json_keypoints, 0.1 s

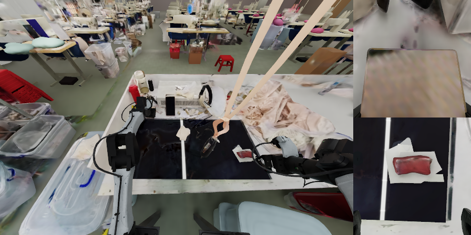R 296 -390 170, 45 2 -89, 12 -99 4, 98. L 670 252 32, 69 -2 -72, -3 -100 0, 64. Camera 144 22 629, 63 2 -78, 5 -100 1
{"right": {"points": [242.0, -392.9, 276.9, 289.2, -331.7, 167.9, 303.7, -448.4, 172.2]}, "left": {"points": [587.7, 254.5, 118.6, 669.2, 210.0, 31.8, 671.5, 293.8, 31.5]}}

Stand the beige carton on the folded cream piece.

{"right": {"points": [241.9, -392.8, 276.9, 289.2, -331.4, 167.9, 303.7, -448.6, 172.2]}, "left": {"points": [590.4, 254.6, 147.4, 678.4, 213.7, 66.7, 680.6, 291.9, 67.4]}}
